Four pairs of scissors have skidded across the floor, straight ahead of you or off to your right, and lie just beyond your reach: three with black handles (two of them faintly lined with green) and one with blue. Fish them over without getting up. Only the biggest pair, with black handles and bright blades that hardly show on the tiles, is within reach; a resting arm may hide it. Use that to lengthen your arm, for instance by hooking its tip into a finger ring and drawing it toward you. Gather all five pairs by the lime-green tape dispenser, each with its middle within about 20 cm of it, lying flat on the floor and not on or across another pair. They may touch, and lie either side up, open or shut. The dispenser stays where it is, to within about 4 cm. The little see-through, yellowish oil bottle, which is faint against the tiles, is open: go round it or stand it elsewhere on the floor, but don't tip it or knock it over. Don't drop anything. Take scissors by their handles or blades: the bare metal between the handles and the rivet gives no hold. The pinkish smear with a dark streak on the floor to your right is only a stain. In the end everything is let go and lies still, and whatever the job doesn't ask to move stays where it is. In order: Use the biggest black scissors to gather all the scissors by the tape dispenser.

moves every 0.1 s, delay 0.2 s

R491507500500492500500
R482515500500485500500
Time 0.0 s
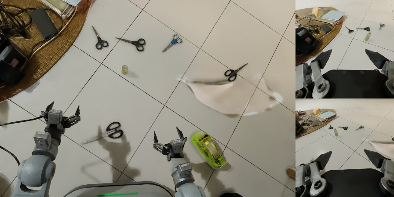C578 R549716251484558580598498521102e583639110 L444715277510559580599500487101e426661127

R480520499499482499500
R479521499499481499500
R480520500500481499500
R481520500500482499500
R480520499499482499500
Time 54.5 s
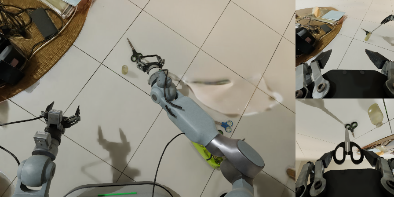C578 R534730338489565575401501485089e596648216 L444715277510559580599500487101e426661127

R526499474499506501490
R524500473499506501490
R525499474500506500490
R523500471499506500490
R523500472499506500490
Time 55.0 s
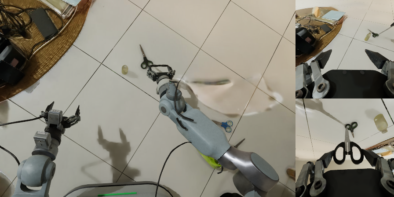C578 R548729326497566575400500495089e606647206 L444715277510559580599500487101e426661127

R522499472499505500490
R522499471499505501490
R522499471499506501490
R522499470499506500490
R521499469499506500490
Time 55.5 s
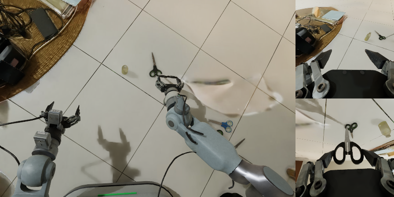C578 R559729312504567574400500506089e614644196 L444715277510559580599500487101e426661127

R520500470499506500490
R519500470499505500490
R519500468499505500490
R520500468499506500490
R518500468499506500490
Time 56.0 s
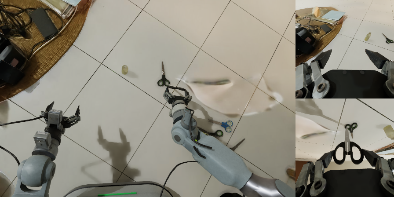C578 R570729297512568573401500516089e620639187 L444715277510559580599500487101e426661127

R518500467500506500490
R517500467500506500490
R516501466499505500490
R515500466499505500490
R516500466499506500490
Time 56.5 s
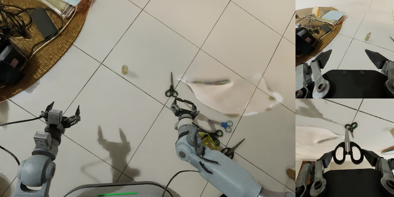C578 R579729282519568571403500526089e625633180 L444715277510559580599500487101e426661127

R513500465499506500490
R512500463499505500490
R510501463499505500490
R509502462498505500490
R507502462498505500490
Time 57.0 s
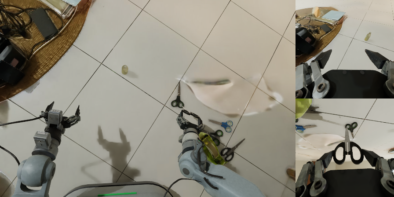C578 R586728265526568569407500536089e629627173 L444715277510559580599500487101e426661127

R508501462499505500490e502494484
R505501461499505500490e501496482
R504501460499506500490
R503500463499506500490
R500501462499506500490
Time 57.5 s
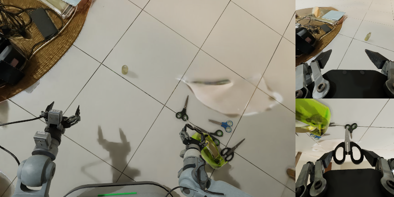C578 R589728247533568565411500545089e630624166 L444715277510559580599500487101e426661127

R498501460499505500490
R496502460498505501490e494503472
R495502462498505500490e492505467
R496500466499505500490
R497500479499503500490
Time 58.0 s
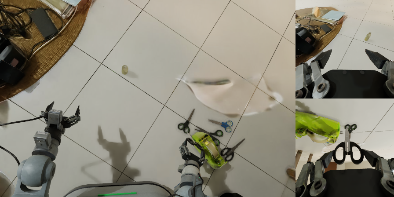C578 R588728230538569562415500553089e629625158 L444715277510559580599500487101e426661127

R498501485499502500490e492503478
R497500485500502500490e490504472
R500498489
R502495499
R502483504e499493487
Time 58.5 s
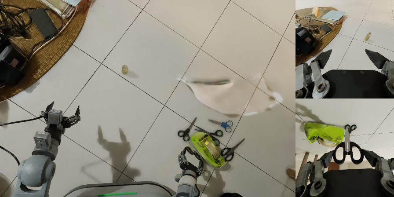C578 R587728221541569560417500556089e626626148 L444715277510559580599500487101e426661127

R502473503e500487483
R500481501
R500493501
R502500499
R502500499
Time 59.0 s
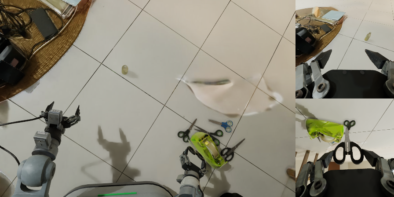C578 R587721223541569560417500556089e626623144 L444715277510559580599500487101e426661127

R502500499
R502500498
hold
hold
hold
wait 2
